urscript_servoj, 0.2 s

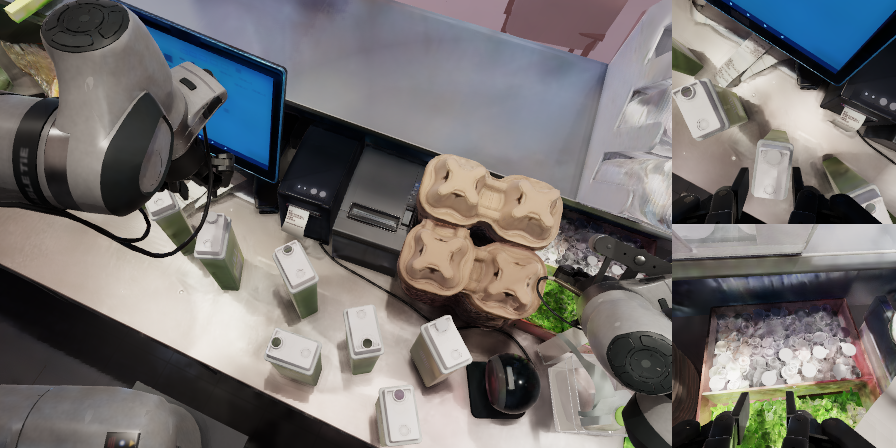R joints 98 -52 -100 -146 -125 134 94, 545 -262 126, 64 -7 -77, -10 -100 1, 34. L joints 23 -41 -14 -158 -9 125 -13, 354 365 291, 12 7 -99, 47 -88 0, 40. Camera 105 27 906, 41 18 -89, 41 -91 0
servoj([1.7102, -0.9149, -1.7439, -2.5467, -2.1847, 2.3376, 1.6438]) # right
rq_move(158) # right
servoj([0.3943, -0.7237, -0.2504, -2.7619, -0.1541, 2.1813, -0.2264]) # left
rq_move(139) # left

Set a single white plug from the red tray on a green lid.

servoj([1.8323, -0.9668, -1.8495, -2.4304, -2.1615, 2.3806, 1.5655]) # right
servoj([0.3943, -0.7248, -0.2501, -2.7622, -0.1539, 2.1813, -0.2263]) # left
rq_move(140) # left
